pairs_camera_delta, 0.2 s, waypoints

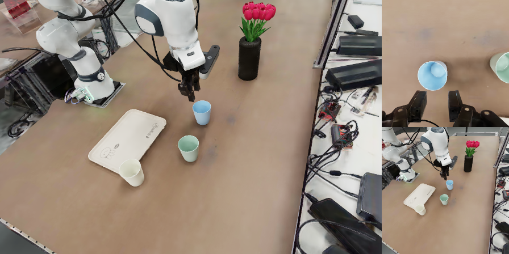R 13 -126 838, 17 54 82, -39 80 -45, 32. Camera 735, -12 -65 -75

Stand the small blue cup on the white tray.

position x=+11 y=+37 z=+34 rotation rx=+0.6 ry=+0.5 rz=-0.7 grip=+1
